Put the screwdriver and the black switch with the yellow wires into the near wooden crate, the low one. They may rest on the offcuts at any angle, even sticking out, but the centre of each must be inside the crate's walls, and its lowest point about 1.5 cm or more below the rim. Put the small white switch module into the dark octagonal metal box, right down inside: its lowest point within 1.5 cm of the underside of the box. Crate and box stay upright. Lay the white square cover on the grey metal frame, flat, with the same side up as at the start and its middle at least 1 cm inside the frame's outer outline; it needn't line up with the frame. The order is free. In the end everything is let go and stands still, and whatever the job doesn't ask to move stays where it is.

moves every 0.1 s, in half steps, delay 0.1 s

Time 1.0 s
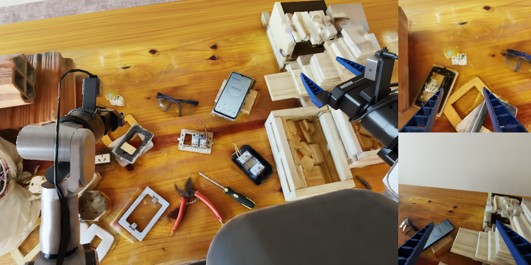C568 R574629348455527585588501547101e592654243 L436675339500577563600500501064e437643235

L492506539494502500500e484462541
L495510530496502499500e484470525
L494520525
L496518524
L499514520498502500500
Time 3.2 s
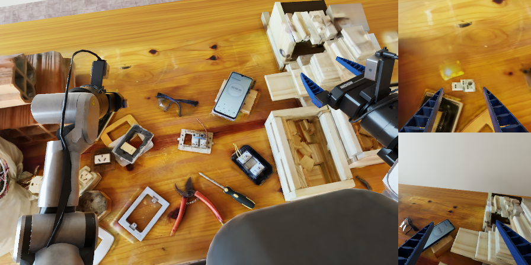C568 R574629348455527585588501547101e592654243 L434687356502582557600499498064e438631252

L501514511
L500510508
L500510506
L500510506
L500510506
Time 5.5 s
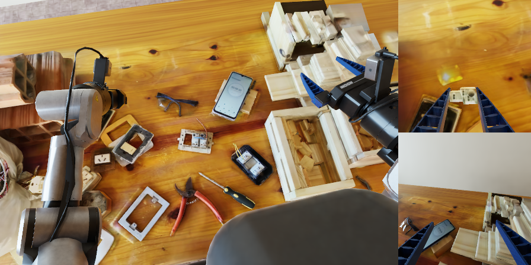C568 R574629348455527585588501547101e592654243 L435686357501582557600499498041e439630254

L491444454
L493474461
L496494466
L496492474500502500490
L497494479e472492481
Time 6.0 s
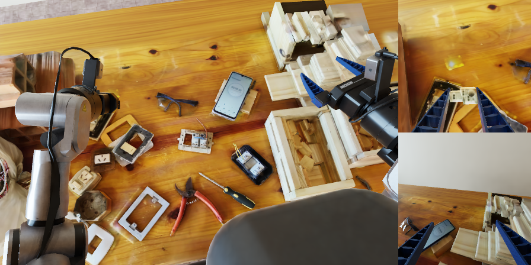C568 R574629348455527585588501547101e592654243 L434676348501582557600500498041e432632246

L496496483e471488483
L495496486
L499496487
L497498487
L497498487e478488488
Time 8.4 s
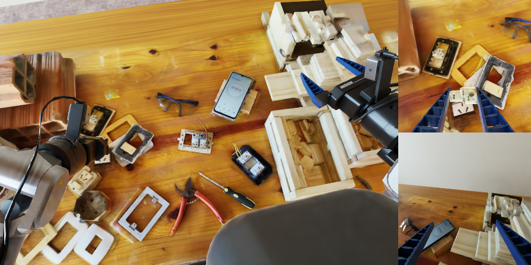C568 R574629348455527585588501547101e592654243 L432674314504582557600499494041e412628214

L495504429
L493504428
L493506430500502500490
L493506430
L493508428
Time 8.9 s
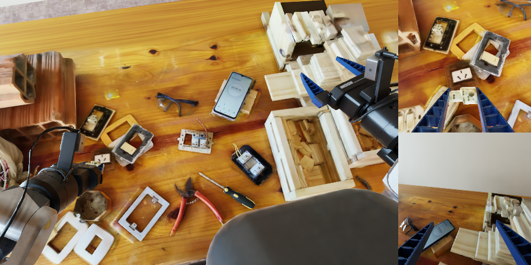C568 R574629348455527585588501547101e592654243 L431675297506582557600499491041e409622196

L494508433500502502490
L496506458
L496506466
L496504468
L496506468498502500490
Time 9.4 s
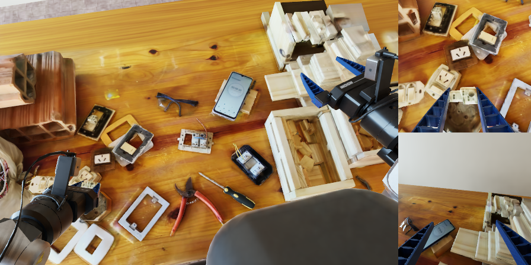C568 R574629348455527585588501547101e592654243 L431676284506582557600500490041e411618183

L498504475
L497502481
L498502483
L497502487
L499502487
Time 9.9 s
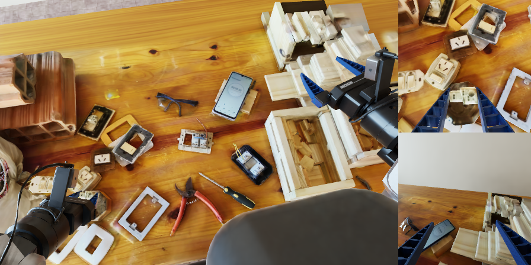C568 R574629348455527585588501547101e592654243 L430677278507582556599499489041e413616176

L499500487
L499500487
L498500491
L499500496
hold
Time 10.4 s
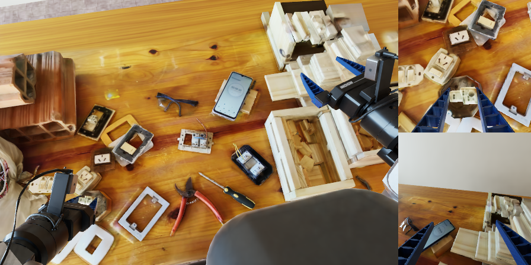C568 R574629348455527585588501547101e592654243 L430678276507582556599499489041e414615173

hold
hold
L492518498
L488534497
L487534493
L495528497
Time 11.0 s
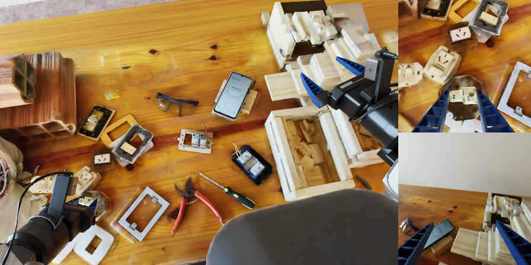C568 R574629348455527585588501547101e592654243 L429681275507582557599499489041e415617173

L496526499
L498522500
L498516501
L498514501
L498512501
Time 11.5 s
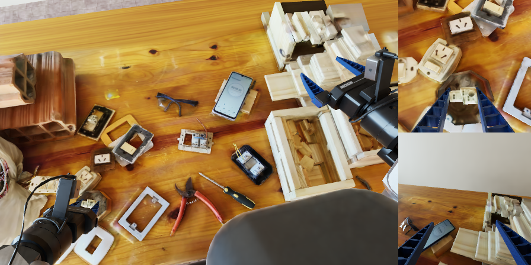C568 R574629348455527585588501547101e592654243 L429687275507582556599499489041e417619172

L499512504
L499512504
L500510502
L498506501
L498502501
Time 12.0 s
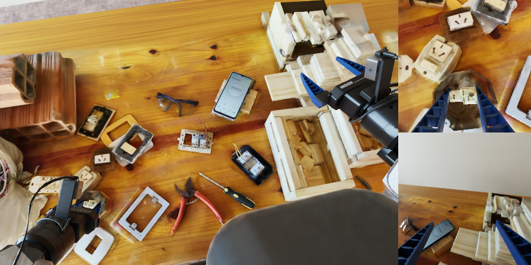C568 R574629348455527585588501547101e592654243 L429689275507582556599499489041e417620172

hold
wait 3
L498500501502502500514
L498500501502502500508
L500502498500500500506
L499502498
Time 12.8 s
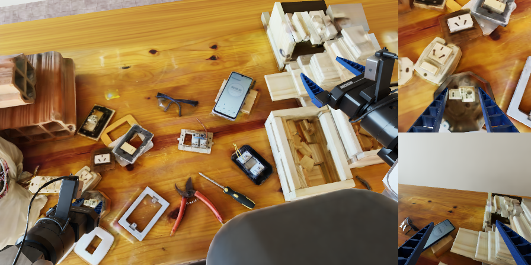C568 R574629348455527585588501547101e592654243 L428689275507582557599500488048e417620172

hold
hold
L501480496
L501460496
L503452486493504502500
L505456470486508505500
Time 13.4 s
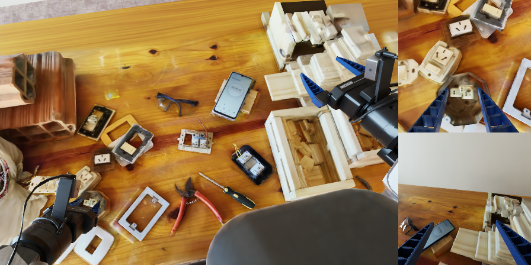C568 R574629348455527585588501547101e592654243 L429684275507582556599500488048e416617172

L511476457478514507500
L513494448473518510500
L516500444471518509500
L518500445471518509500
L517504447473520510500
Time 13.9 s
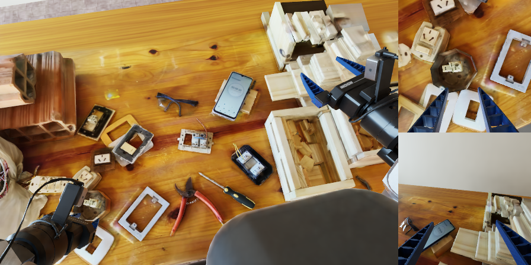C568 R574629348455527585588501547101e592654243 L432681261507594533596502474048e409606177

L517506447473520510500
L512504468482512506500
L508506475484510504500e481464534
L510512469482512506500e480460540
L508512467482512506500
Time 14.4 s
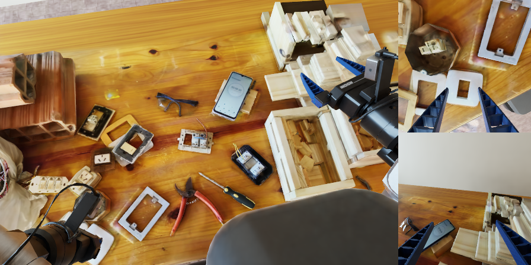C568 R574629348455527585588501547101e592654243 L435683252504599516593502462048e404599185

L506506483491506504500
L505506487493506502500e492480523
L504508484491506502500e491478527
L502508484491506504500
L503506488493504502500
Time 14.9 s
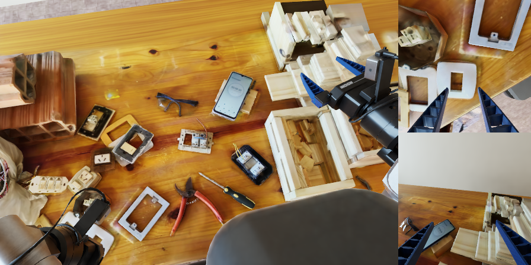C568 R574629348455527585588501547101e592654243 L436685247502600507590501456048e402595192

L504506493493504502500e495494519
L504506491493504502500e494490523
L502504492495504503500
L502506490496504501500
L501504494
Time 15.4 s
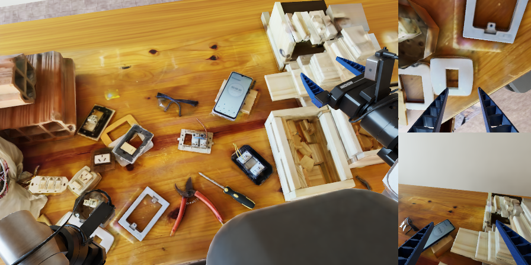C568 R574629348455527585588501547101e592654243 L437686244500600501588500453048e401595196

Le498494508
Le498492508
hold
hold
hold
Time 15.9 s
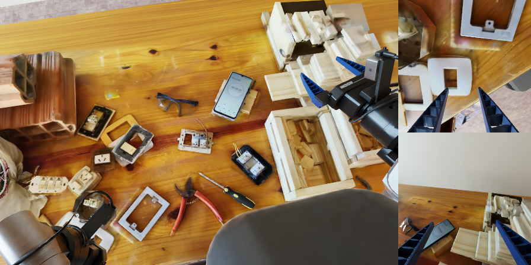C568 R574629348455527585588501547101e592654243 L437687243500600500588500452048e401595197

L501512502
L501524502500502502500
L504524501
L504520501e499504512
L502516500500502500500e497494514
L498514501
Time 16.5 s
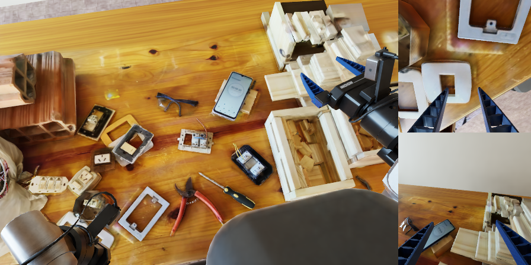C568 R574629348455527585588501547101e592654243 L438692244500600500587500451048e401599198

L500512502500502500500
L501512502
L502512500
L502512500500502500500e498498510
L500506500e498494510
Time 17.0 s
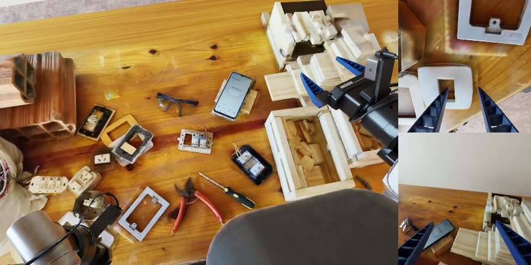C568 R574629348455527585588501547101e592654243 L438695244500600500587500451048e401600198

L498500501
hold
hold
L498500501500500500460
L498500501500500500460
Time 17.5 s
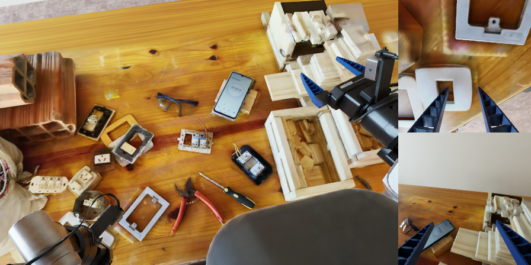C568 R574629348455527585588501547101e592654243 L438695244500600500587500450041e401599199

L500500500500502500465
L500500500500502500476
L500500500500500500476
L500500500500500500476
L500478500
L500454500
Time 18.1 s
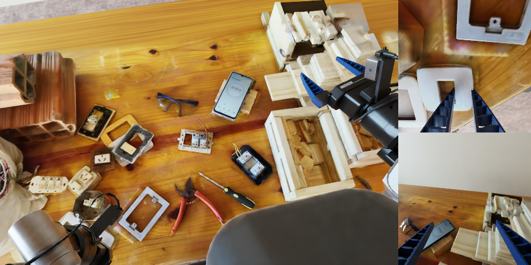C568 R574629348455527585588501547101e592654243 L438695244500600500587500450025e401599200

L516436512
L531430524502504500490
L524456520
L507484512e499488512
Le499490506
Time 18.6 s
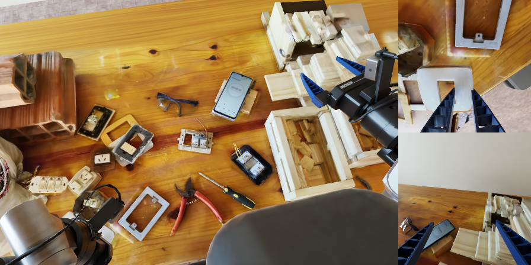C568 R574629348455527585588501547101e592654243 L441682247500600500586500449025e400593203

hold
hold
hold
L522500512
L541500525498502500490
L558500539500506498490
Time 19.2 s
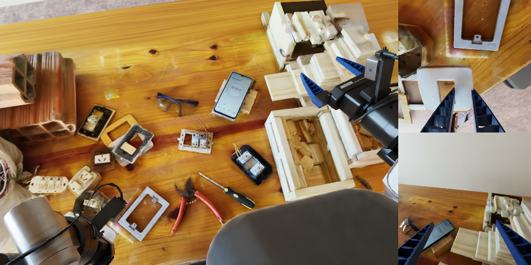C568 R574629348455527585588501547101e592654243 L444682247499600499586500449025e401596206

L561500544502508499490e515550580
L562502542502508499490e515518588
L555506543502508500490
L559510544500508500490
L556512539500506500490e530506586
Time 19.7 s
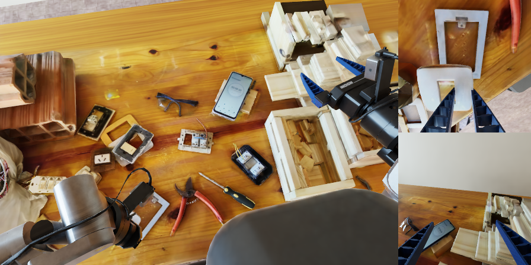C568 R574629348455527585588501547101e592654243 L458683257500600499583500445025e405607224

L535506525
L524512518502504500490
L525520516
L527522515500504500490e519494540
L518516511e513478538
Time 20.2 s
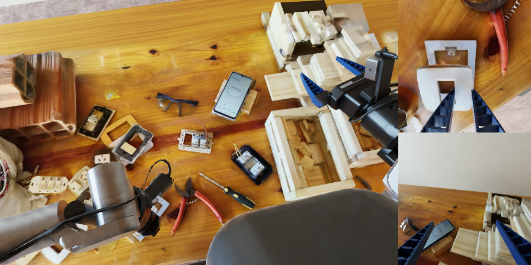C568 R574629348455527585588501547101e592654243 L468688263501600500582499442025e410609237

L506514508
L503516503
L503516503
L502514500e504478517
L502514499e503470519
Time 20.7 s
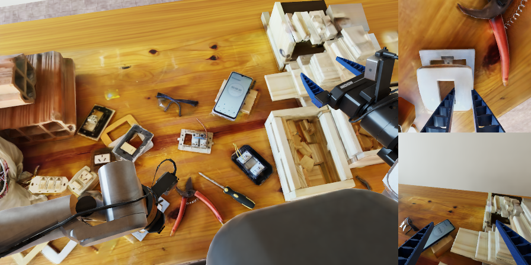C568 R574629348455527585588501547101e592654243 L470691264501600500581499441025e412607241

L495510503
L498512501
L500510502
L502506499e505484514
Le503482511
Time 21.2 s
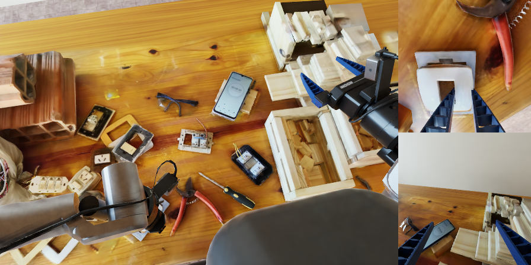C568 R574629348455527585588501547101e592654243 L469693265500600500581500442025e412604243

hold
hold
hold
L500500500500500500516
L500500500500500500516
L500500500500500500513
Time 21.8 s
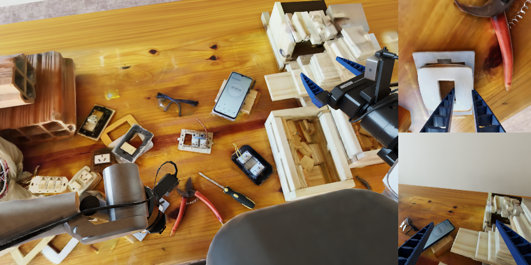C568 R574629348455527585588501547101e592654243 L469694265500600500581500441037e413602244

hold
hold
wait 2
L500482500
L500466500
L495444505
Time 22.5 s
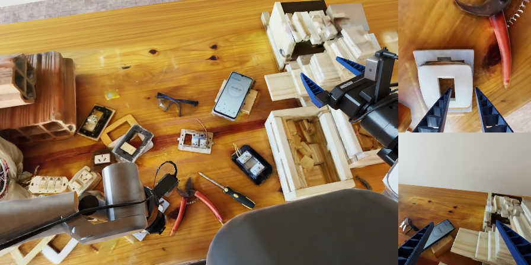C568 R574629348455527585588501547101e592654243 L469690264500600499581500441039e412599243

L486432505e490434498
L464430512e481422479
L444434517
L434440517
L432442518
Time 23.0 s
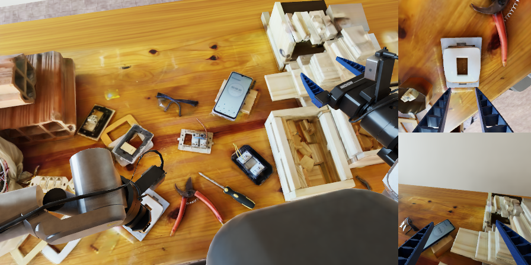C568 R574629348455527585588501547101e592654243 L459674266500600499580499441039e408586238

L458464512
L488488507
hold
hold
R486514490493498494460
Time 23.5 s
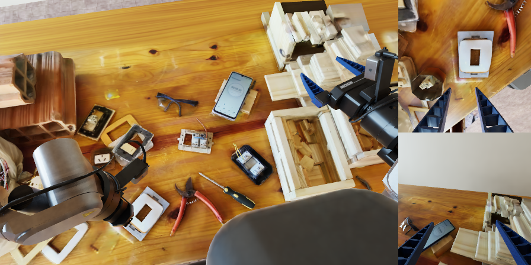C568 R574629348455527585588501547101e592654243 L454670267500600500581500441039e405581232

R469526482488494489460
R455536472485492484460e540490487
R450542469482492481471e553486486
R458540471484490482484
R460538469483490484494
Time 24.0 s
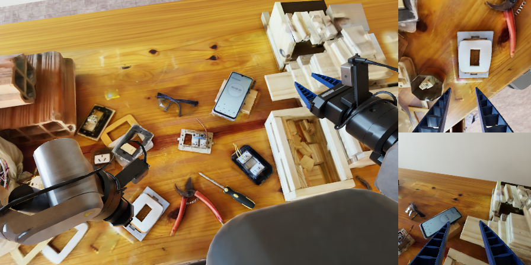C568 R565637342455542579586498551045e598653241 L454670267500600500581500441039e405581232

R459542465482492481500e540482506
R460532469487492484500e550478506
R466538465486490482500
R465546460480490481500
R465534467485490484500e534476527
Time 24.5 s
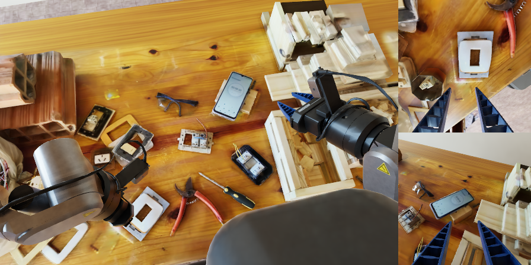C568 R557647334457560568582494557042e606649244 L454670267500600500581500441039e405581232

R467532465485490484500e562456532
R470542455483490479500
R475536461486490480500
R475534461486490482500e550434554
R476540455483490479500e551416568
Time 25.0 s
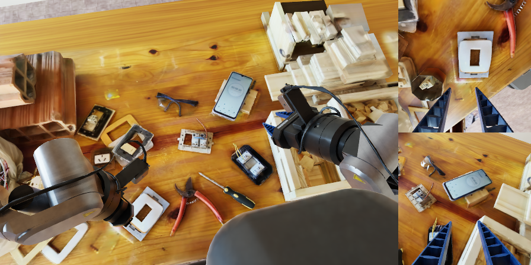C568 R549657324462574555577492563042e617639253 L454670267500600500581500441039e405581232

R481532460486490482500
R481530460486490482500
R480536450480490481500e507420578
R486528464486490482500e502432565
R488526464488490483500
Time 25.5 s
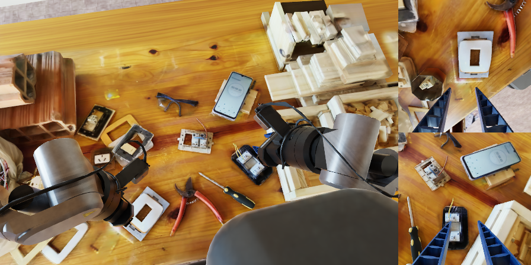C568 R544666312471587539571492570042e622622269 L454670267500600500581500441039e405581232

R483534451482490481500
R489528462485490484500e476450556
R492524465486490482500e468448556
R492530451481490479500
R492520465487492484500
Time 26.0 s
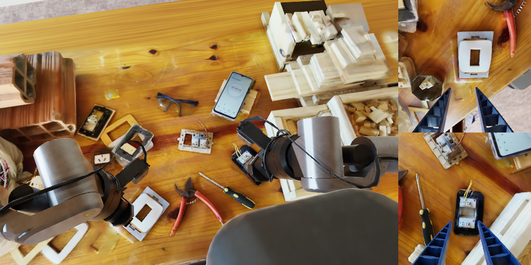C568 R541674300483596523564493577042e616610282 L454670267500600500581500441039e405581232

R489518462487492484500e454470542
R490526448483490479500e438464549
R491518463487490484500
R493516469489492487500
R497518462485494484500
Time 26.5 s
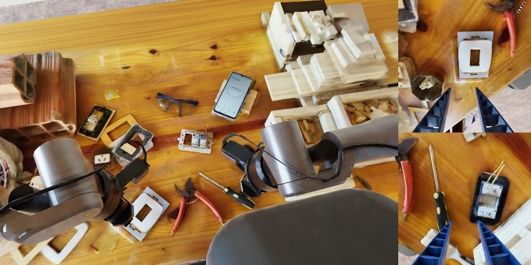C568 R539680289497600508557495582042e604605292 L454670267500600500581500441039e405581232

R495518462485492484500e451484525
R496508483492496492500
R497506487493496494500
R499508481494496492500
R497508479494496492500e468474515
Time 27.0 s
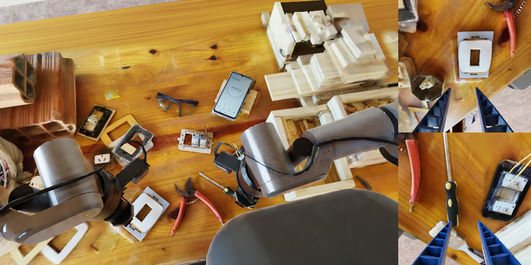C568 R538683282505600499553498585042e596603296 L454670267500600500581500441039e405581232

R498506483493498494500e471462516
R499502496497498495500
R498504493497498495500
R499504489497498495500
R500504490495498495500e475470510
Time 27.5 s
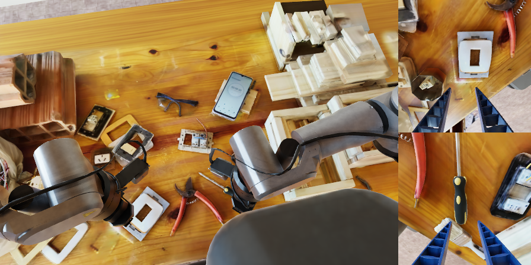C568 R538684278510599495552500586042e591599298 L454670267500600500581500441039e405581232

R500504490495498495500e472460512
hold
hold
hold
hold
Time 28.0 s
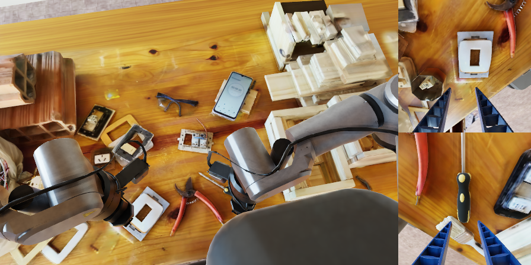C568 R538685277513599492551500586042e587595299 L454670267500600500581500441039e405581232

R498516501
R496528501
R499528498
R500524498e487488503
R500520498500502502500e486482505
R503514505
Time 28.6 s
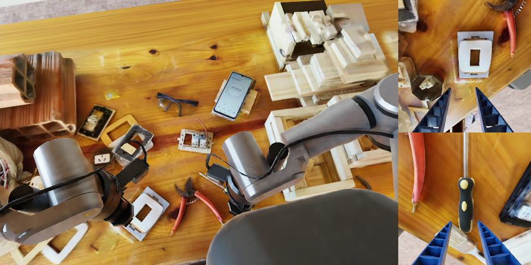C568 R537691277512599492551501586042e585596300 L454670267500600500581500441039e405581232

R501512502
R500512502
R499514498
R500514498e489500501
R500510498e491496502
